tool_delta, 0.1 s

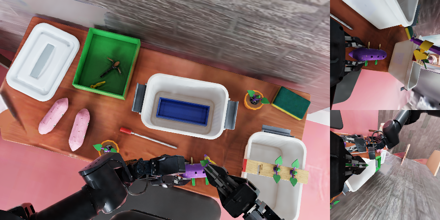R 116 825 -7, -68 23 70, 62 -33 71, 6. L 61 1026 -14, 73 68 -3, 7 -12 -99, 43. Camera 1049, 0 99 17, 100 0 0

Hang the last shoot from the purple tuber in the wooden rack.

R500500500500500500494 L500500501500500500517
